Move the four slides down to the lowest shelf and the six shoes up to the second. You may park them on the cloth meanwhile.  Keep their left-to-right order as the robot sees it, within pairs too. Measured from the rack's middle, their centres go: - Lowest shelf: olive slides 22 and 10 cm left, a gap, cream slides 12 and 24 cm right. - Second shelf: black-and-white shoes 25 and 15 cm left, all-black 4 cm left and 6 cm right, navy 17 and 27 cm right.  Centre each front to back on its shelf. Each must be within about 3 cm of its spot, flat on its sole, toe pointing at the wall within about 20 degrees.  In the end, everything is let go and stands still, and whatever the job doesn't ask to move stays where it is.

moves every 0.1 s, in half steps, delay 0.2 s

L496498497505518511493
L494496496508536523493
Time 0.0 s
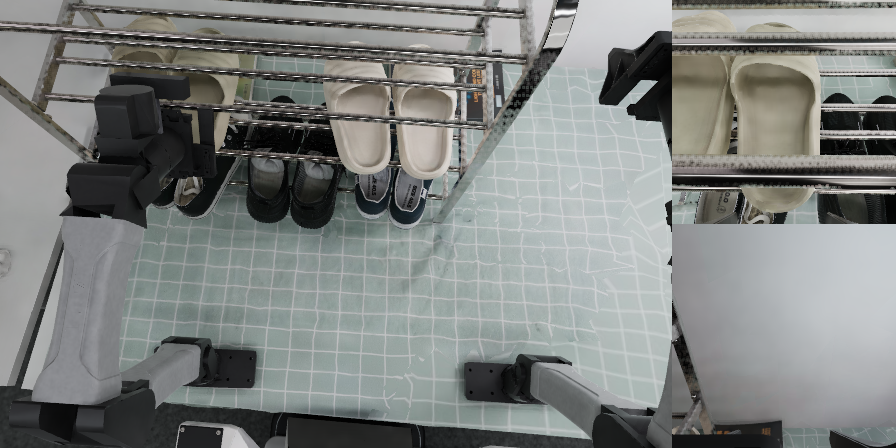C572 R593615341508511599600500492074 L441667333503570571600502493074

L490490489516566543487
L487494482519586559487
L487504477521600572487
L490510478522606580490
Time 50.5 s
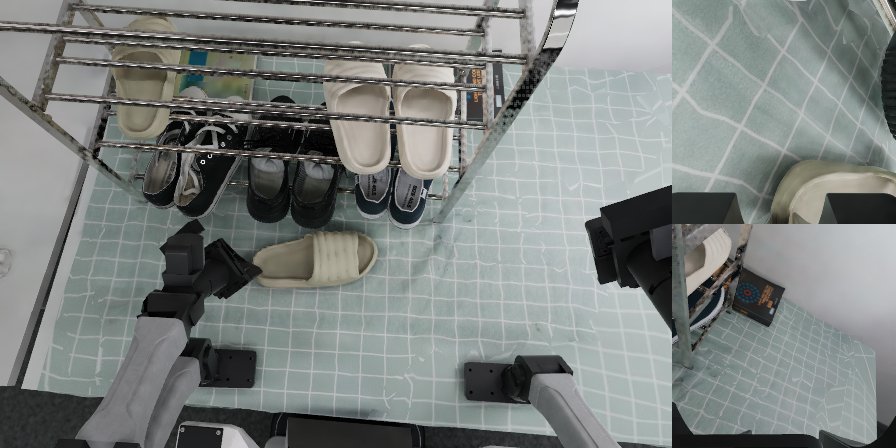C572 R594644294506559581588459523056 L461727295534578552574443537014

L592490507503486492490
L593482509504488489490
L569488501499494494490
L549498490496500495490
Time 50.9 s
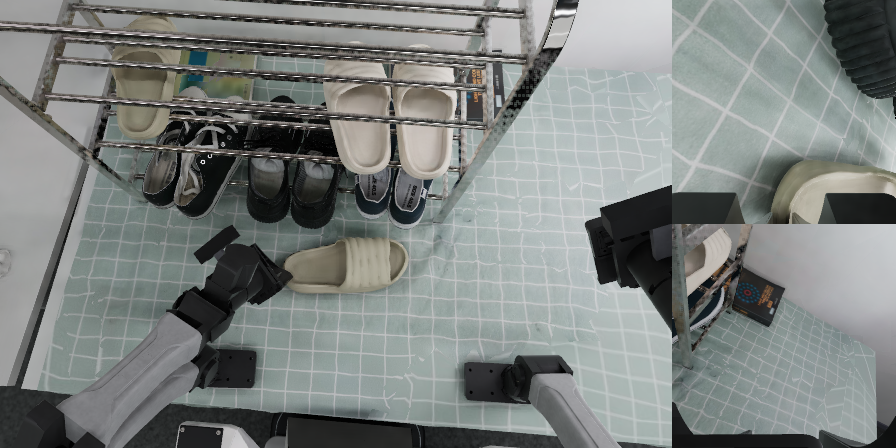C572 R594644294506559581588459523056 L477727292534578553574443535014

L523502492494500496490
L514502493494500496490
L510502493492502497490
L510502493492502497490
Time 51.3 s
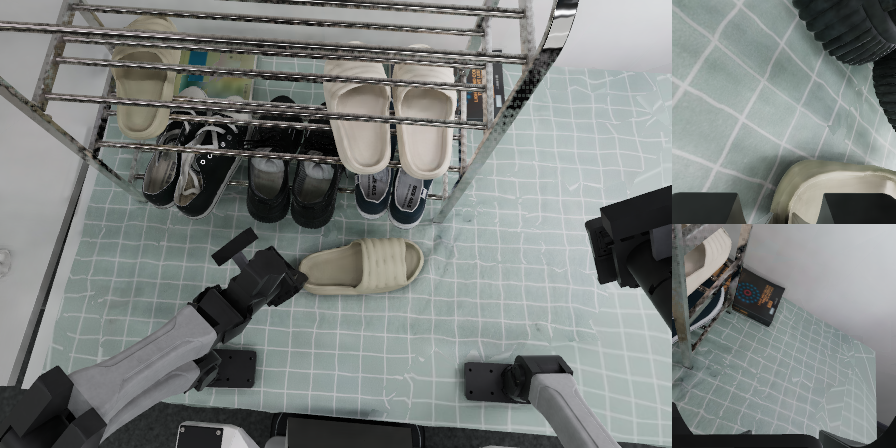C572 R594644294506559581588459523056 L483727291533578554575444535013

L510502493494502496490
L507502492494502496490
L507502492494502496490
L507502492494502496490
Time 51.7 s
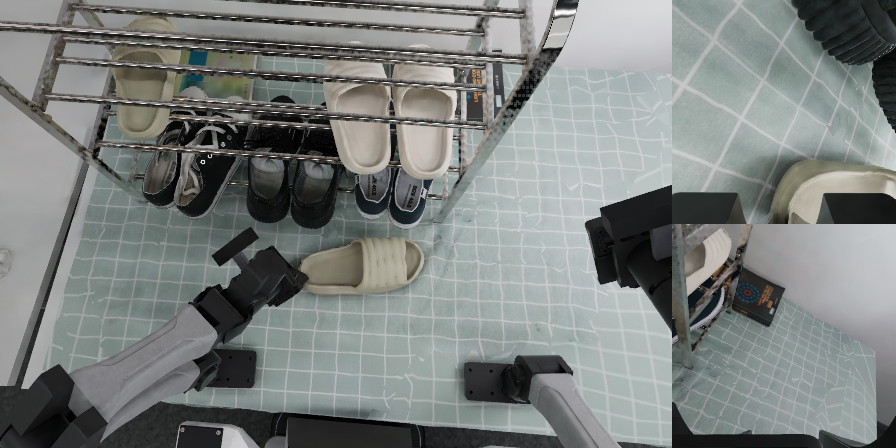C572 R594644294506559581588459523056 L483727291533578554575444535013

L507502492494502496490
L507502492494502496490
L507502492494502496490
L507502492494502496490
L507502492494502496490
L507502492494502496490
L506502495495502498490
L505502496
L504502494
L503502492
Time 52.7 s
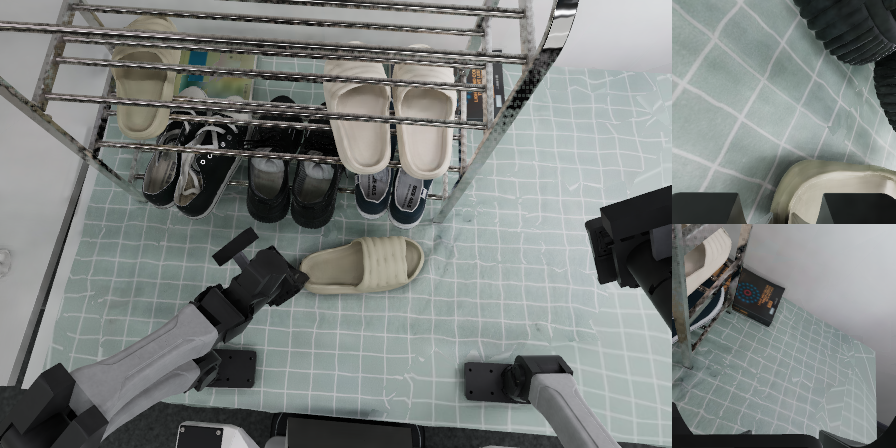C572 R594644294506559581588459523056 L484727291533578553574444536013

L503502492
L517494499497500495490
L533486504500498491490
L558484501500498491490
L578480501503496492490
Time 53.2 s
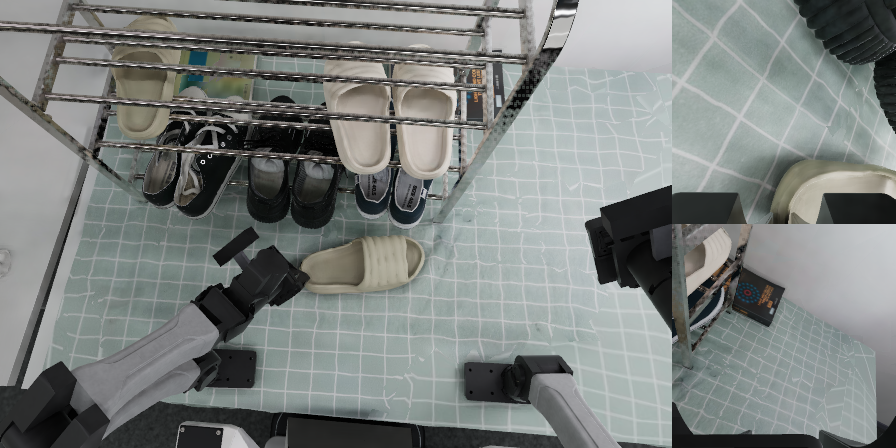C572 R594644294506559581588459523056 L484727291533578553574443537013

L596482497503498492490
L603482498505496491490
L606484501506496493490
L608486500506496493490
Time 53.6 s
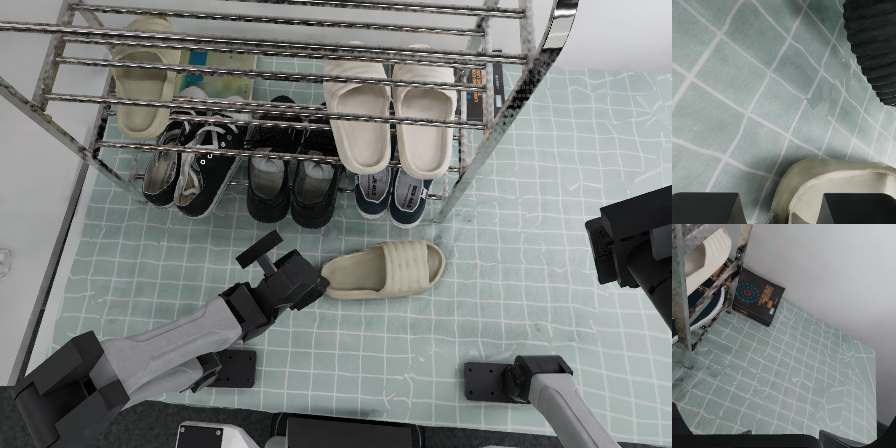C572 R594644294506559581588459523056 L496727288535579550575444536013

L602492496505498496490
L597496494502498499490
L587502492502500504490
L581506488501500506490
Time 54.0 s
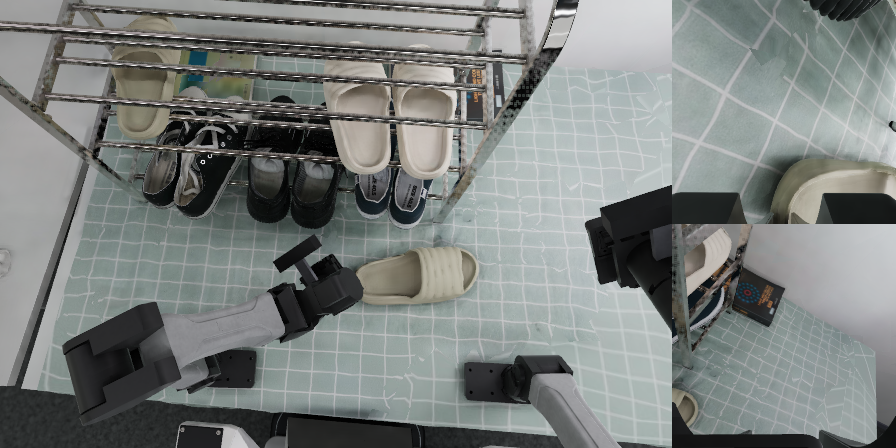C572 R594644294506559581588459523056 L513727286536579550575444534013

L555506490501502506490
L532506494
L508506498
L499506503
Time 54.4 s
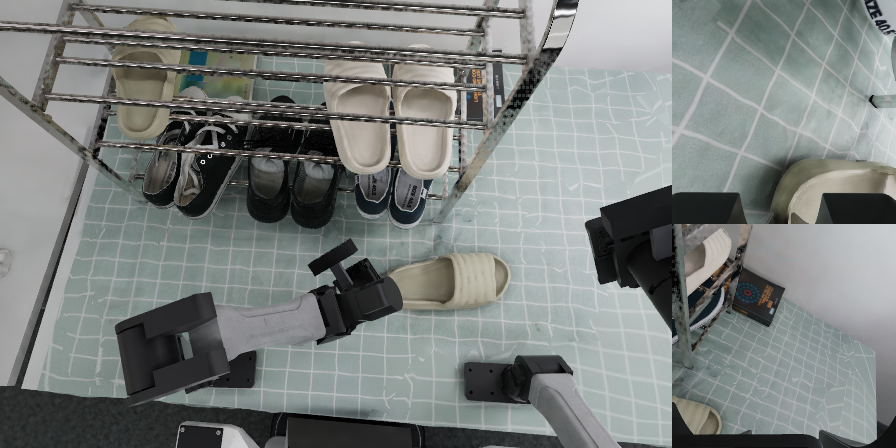C572 R594644294506559581588459523056 L527727284537578550576444532013

L495506503
L492506502
L492506502
L492506502
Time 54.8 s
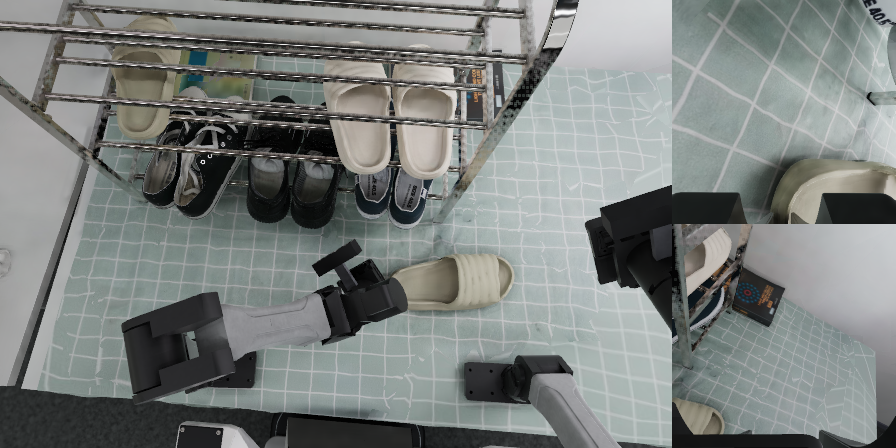C572 R594644294506559581588459523056 L529727284537579550576444532013

L492506502
L492506502
L492506502
L492506502
L492506502
L492506502
L492506502
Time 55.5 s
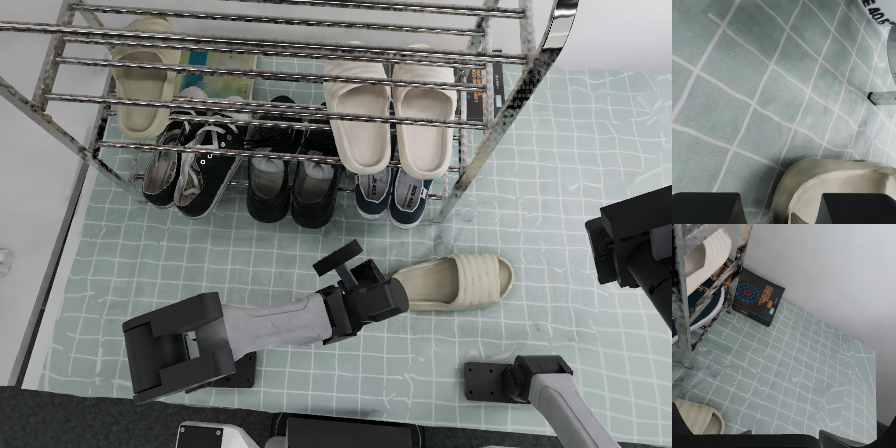C572 R594644294506559581588459523056 L529727284536579550576444533013

L492506502
L492506502
L494506501
L494506501
L494506501
L494506501
L494506501
L494506501
L495504503
L494504501
L494504501
L494504501
L495510498500500500514
L496514495502500499506
L496514495502500499523
L500510491500502496512
